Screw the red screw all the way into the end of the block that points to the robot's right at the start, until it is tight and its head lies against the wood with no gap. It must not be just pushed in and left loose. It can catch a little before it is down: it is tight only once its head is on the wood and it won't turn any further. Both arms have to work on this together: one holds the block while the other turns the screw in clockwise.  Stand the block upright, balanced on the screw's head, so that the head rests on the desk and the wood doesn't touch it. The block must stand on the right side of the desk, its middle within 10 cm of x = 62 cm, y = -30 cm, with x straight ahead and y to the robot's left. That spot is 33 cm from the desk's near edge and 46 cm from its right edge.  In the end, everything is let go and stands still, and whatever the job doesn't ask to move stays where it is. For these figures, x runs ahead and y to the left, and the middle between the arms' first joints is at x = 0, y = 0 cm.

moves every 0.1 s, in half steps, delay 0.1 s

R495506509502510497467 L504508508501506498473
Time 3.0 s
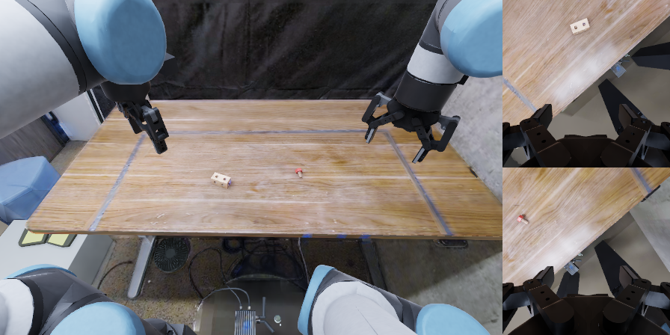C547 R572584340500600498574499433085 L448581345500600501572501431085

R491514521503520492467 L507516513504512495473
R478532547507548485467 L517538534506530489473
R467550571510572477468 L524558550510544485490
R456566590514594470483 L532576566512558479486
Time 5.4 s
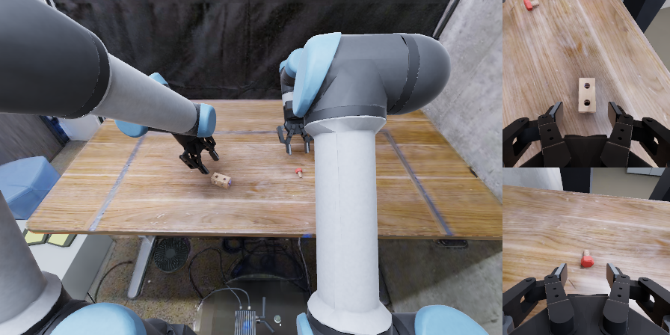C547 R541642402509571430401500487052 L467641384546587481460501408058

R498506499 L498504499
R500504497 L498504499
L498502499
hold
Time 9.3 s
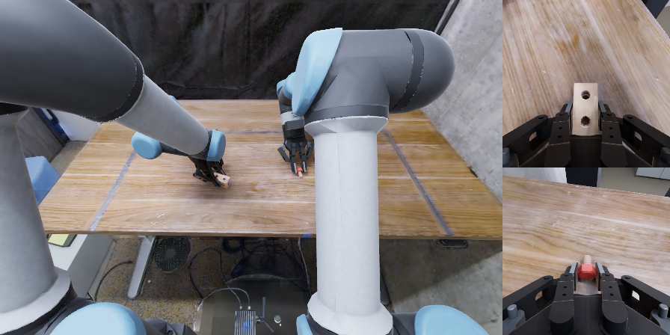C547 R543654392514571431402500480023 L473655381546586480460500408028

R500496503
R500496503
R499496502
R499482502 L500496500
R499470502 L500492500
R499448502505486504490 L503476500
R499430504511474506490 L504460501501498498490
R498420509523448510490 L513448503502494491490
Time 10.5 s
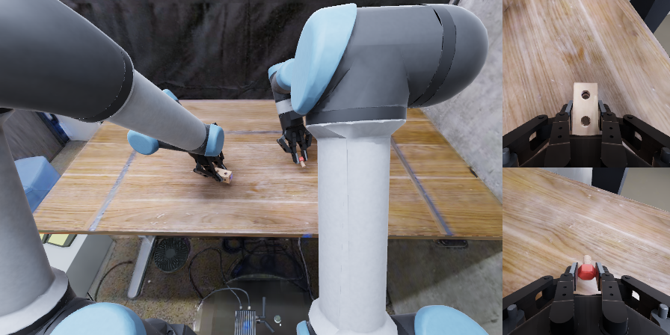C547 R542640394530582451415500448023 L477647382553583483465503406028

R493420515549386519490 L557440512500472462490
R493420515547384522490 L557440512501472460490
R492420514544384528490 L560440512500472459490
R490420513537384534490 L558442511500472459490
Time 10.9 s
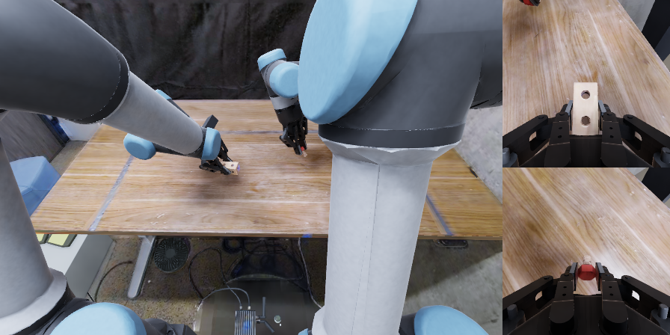C547 R541630397537592485448507415023 L484640384567574490477508403028

R490420513532384541490 L558444511500472459490
R488420511525384546490 L558446511500472459490
R488420511520384549490 L558446511500472459490
R488420511519384551490 L558446508500472459490
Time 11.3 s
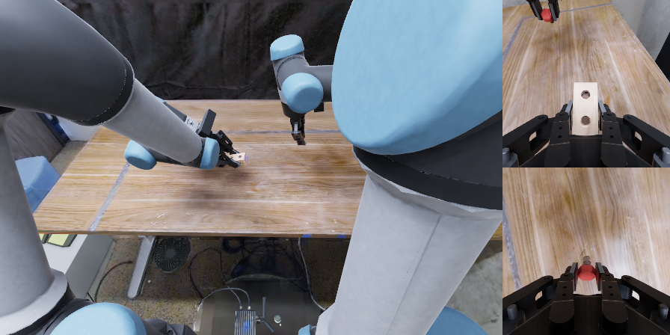C547 R540621398520597511491513401023 L490633386579561499491511401028

R488420511517384552490 L558446508500472459490
R485422509513384554490 L559446506500472459490
R484422508509384553490 L561446507500472459490
R479426504496386553490 L562446506500474459490
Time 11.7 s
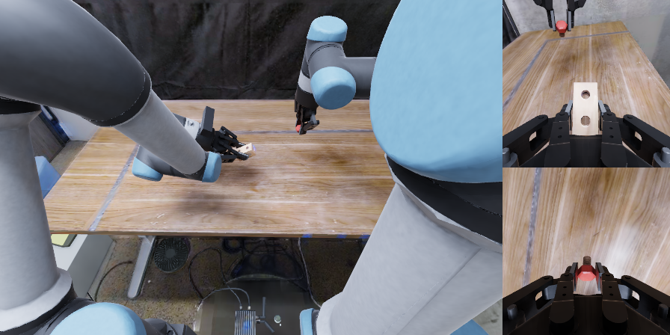C547 R538611400490598519535522409023 L497627388588547510505512401028

R476428501486386550490 L562446506500474459490
R473428499474388548490 L560446505500474459490
R471430498468388546490 L560446505501474457490
R471432495464386545490 L561444507501472457490
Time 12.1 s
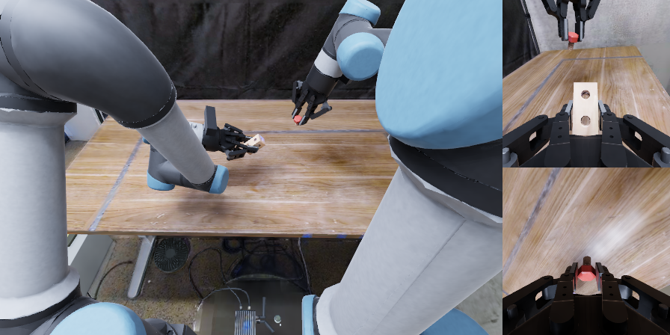C547 R535603400465594501569526433023 L504620389593531521519510402028

R471434495459386544490 L561444507501472457490
R471434495459386544490 L559444509501472457490
R472434493458386543490 L559444509501472457490
R472436493458390543490 L555448508500476462490
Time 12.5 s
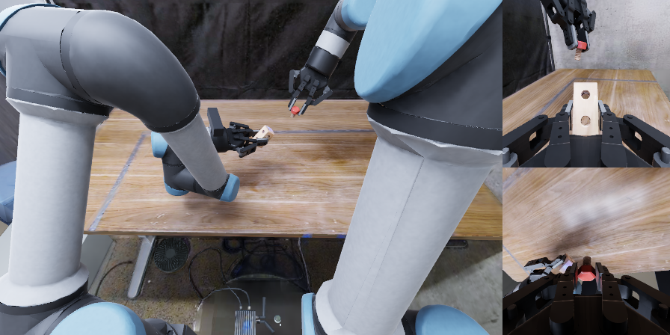C547 R532594399457584467589532467023 L511614391593515533532506405028

R472440493459392542490 L551452507500478464490
R473458492465410534490 L537464504498484473490
R475476493473428527490 L526476503499490482490
R476498491482454519490 L517486501499494489490
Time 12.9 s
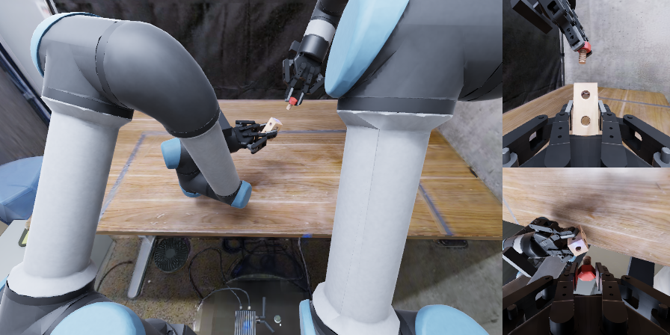C547 R529588398466571438590543499023 L516608392591502541541501409028

R479516491488472511490 L511494499499498494490
R482522493492486507490 L507498498
R487522494495494503490 L507500498
R490518497 L504500498
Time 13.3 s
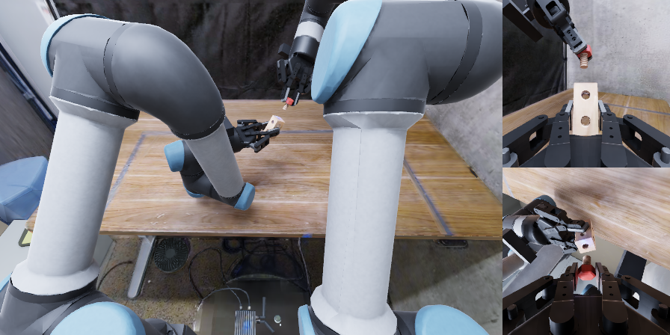C547 R526589397470567432588547508023 L517607392591500542542500409028

R494514498
R497512498
R498510499
R498508499
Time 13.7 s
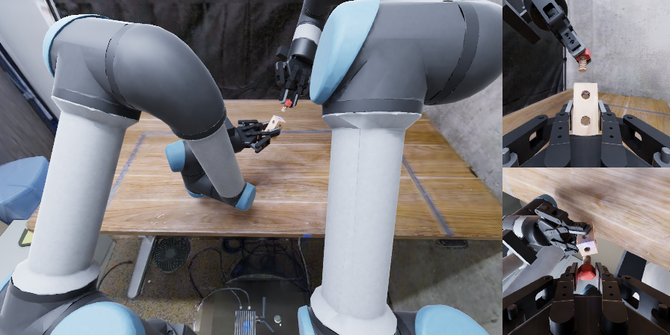C547 R526589397470566431588547508023 L518607392591500542542500409028

R498506499
R497506500
R500504500
hold
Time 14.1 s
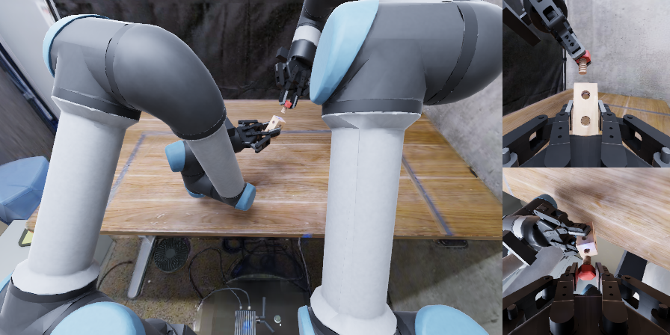C547 R526590397470566431587548507023 L518608392591500541541500409028

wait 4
R498500499
R497502498
R495506493500500503490
R492508491
R493508489
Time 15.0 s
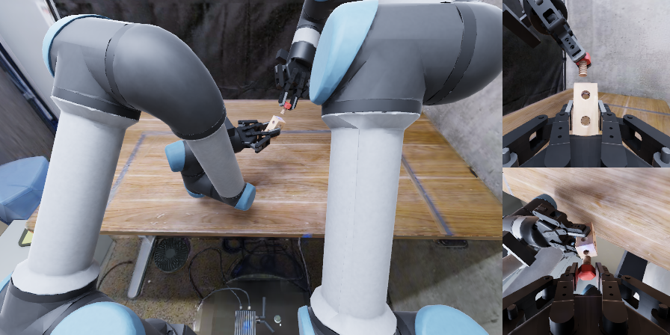C547 R525592397469565430587548507023 L518608392591500541541500409028

R493506489
R493502492
R497498495
R497496498
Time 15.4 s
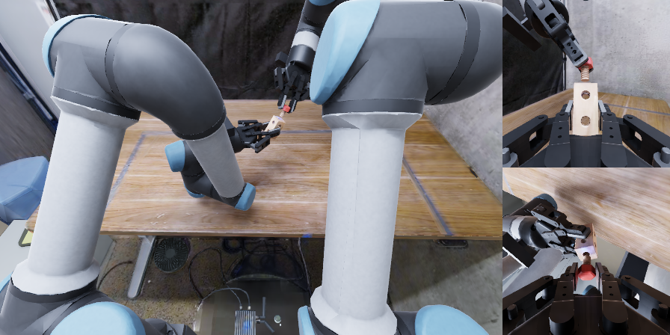C547 R525593396469565430587549507023 L518608392591500542542500409028

R497494498
R498494499
R498494499
R498496499
hold
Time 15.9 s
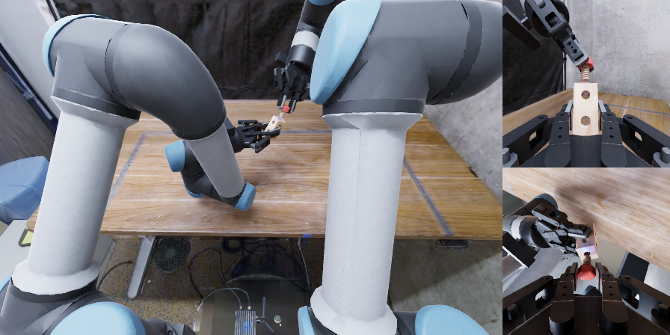C547 R524592395469565431587549507023 L518608392591500542542500409028

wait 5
R500504500
R498506499
R498506499
R497508498
R497506498
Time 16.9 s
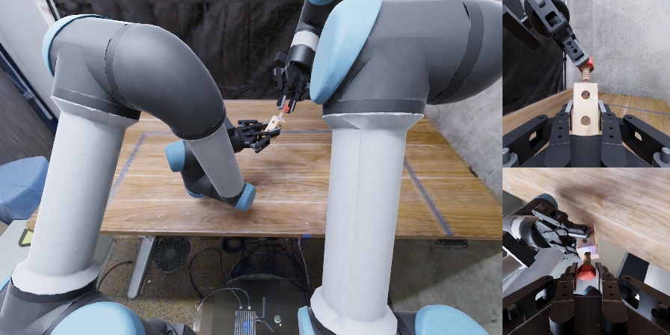C547 R524593395469565431587549507023 L518608392591500542542500409028

R497506498
R497506498
R497506498
R497506498
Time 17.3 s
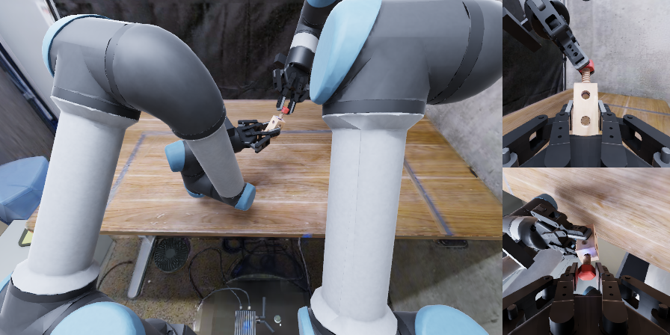C547 R524594395469565431587549507023 L518608392591500542542500409028

R496506499
R496506499
R496506499
R497508498
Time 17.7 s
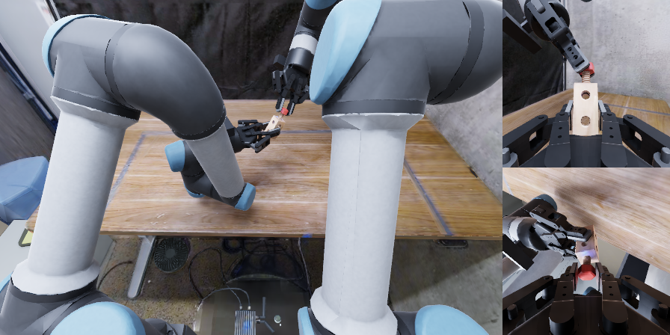C547 R523595395469565431587549507023 L517608392591500542542500409028

R497506498
R498504499
hold
hold
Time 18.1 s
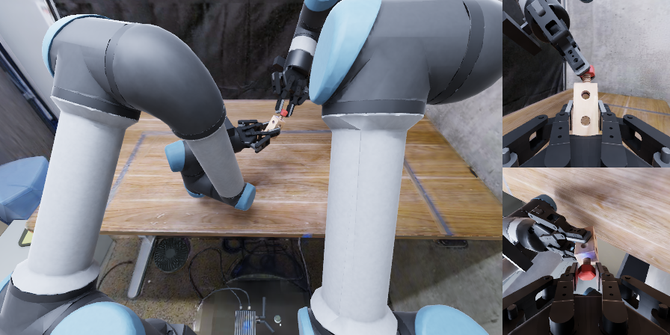C547 R523595394469565431587549507023 L517608392591500542542500409028

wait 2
R497500500
R494502501
R493504499499500502523
R492504501499500502523
R493504502502500501523
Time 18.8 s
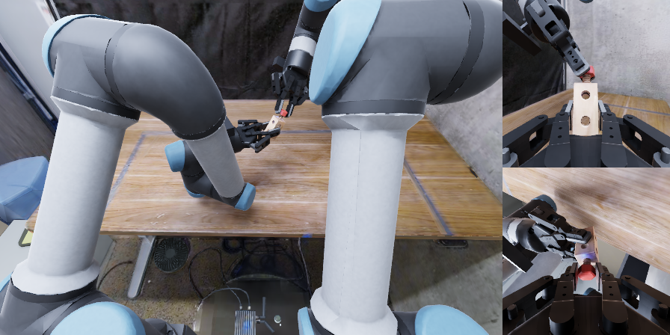C547 R523595394469565431587549507023 L517607392591500542542500409028

R494502501505500504523
R496502499521504506515
R498502499537506509500
R500500497552510511500
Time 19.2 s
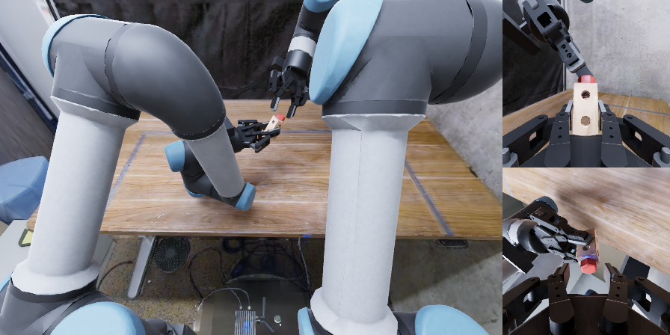C547 R522596394467568434586550509046 L517607392591500542542500409028

R501500498563512514500
R503498500572512516500
R504498498574512516500
R504498498567512515500
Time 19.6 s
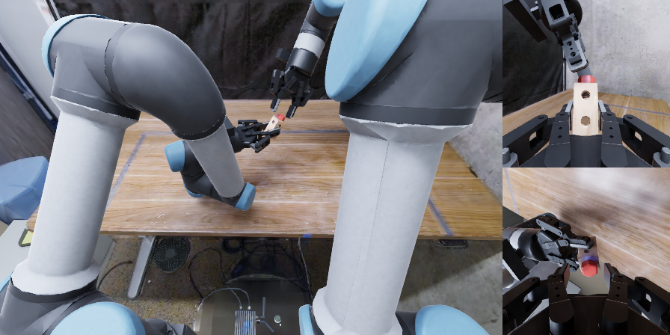C547 R522596394460580456584551518046 L517607392591500542542500409028

R504498498558510513500
R504498498541508510500
R503498500526504506500
R503500500513502503500
